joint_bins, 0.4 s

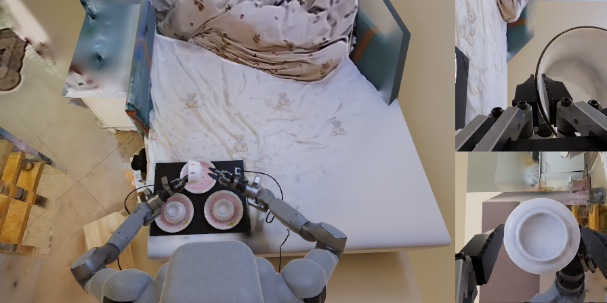R joints -35 54 -38 70 124 -22 -42, 498 35 216, 43 90 9, 0 10 -99, 74. L joints 45 -49 25 -61 -119 28 51, 502 122 170, 58 -81 8, 0 11 99, 7. Camera 60 -20 1367, 43 -3 -90, -4 -100 1

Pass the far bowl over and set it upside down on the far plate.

128 128 128 128 128 128 128 187 126 129 132 128 126 127 128 0
